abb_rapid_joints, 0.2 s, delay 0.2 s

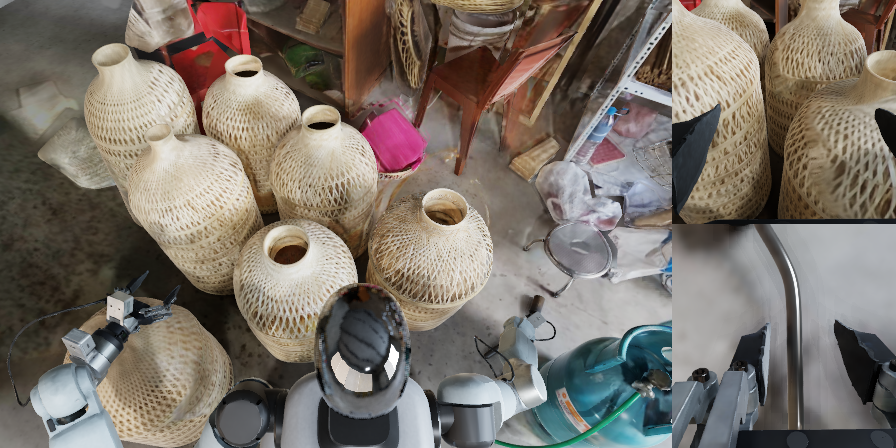R joints -41 53 10 27 79 -14 20, 388 -711 22, 27 -46 -84, -86 -51 1, 41. L joints 121 -55 -122 -120 -67 35 55, 296 461 725, 90 -34 -26, -35 -94 0, 92. Camera -103 31 1614, 53 1 -85, 1 -100 -1
T_ROB_R: MoveAbsJ [-40.8,52.9,9.8,26.7,78.9,-13.9,20.0], vmax, fine, tool0;
T_ROB_R: g_MoveTo 41.0;
T_ROB_L: MoveAbsJ [121.4,-55.2,-122.3,-120.1,-67.1,34.9,54.6], vmax, fine, tool0;
T_ROB_L: g_MoveTo 92.2;

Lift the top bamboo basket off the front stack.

T_ROB_R: MoveAbsJ [-55.3,47.2,16.3,52.8,85.9,-15.6,33.4], vmax, fine, tool0;
T_ROB_R: g_MoveTo 42.4;
